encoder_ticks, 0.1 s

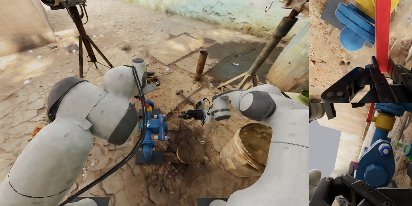R joints -23 66 8 -92 67 86 98, 553 -189 197, -4 100 3, 26 4 -96, 87. L joints -45 52 34 -87 -30 133 -38, 690 108 229, 7 6 -100, -57 82 1, 20. Camera 60 -12 919, 64 1 -76, 1 -100 -1
1785,2796,2144,1006,2815,3023,3158,87,1540,2641,2438,1061,1703,3558,1616,20

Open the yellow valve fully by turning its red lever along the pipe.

1785,2796,2144,1006,2815,3023,3158,87,1563,2670,2398,1134,1720,3549,1717,0
